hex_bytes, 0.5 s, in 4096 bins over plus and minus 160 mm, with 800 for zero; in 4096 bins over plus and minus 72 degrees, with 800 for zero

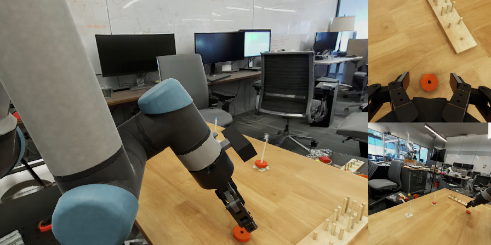R 102 319 360, 49 87 6, 13 0 -99, 65. Camera 381, -2 32 95, 100 5 0

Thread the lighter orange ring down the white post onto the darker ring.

74B7F693A8008008003D2
